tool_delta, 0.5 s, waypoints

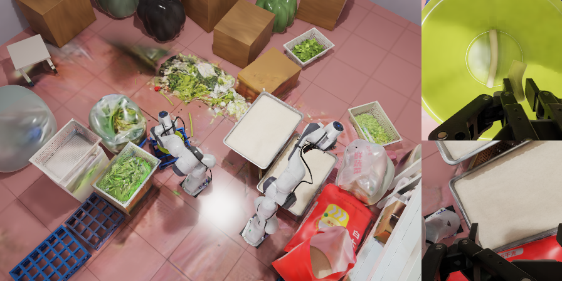R 649 1988 969, -22 98 5, 87 17 46, 88. L -311 2414 1282, 1 100 -1, -78 2 63, 22. Camera 2611, 1 89 46, 100 -1 0

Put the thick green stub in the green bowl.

R500500500500500500501 L502500527501500500479
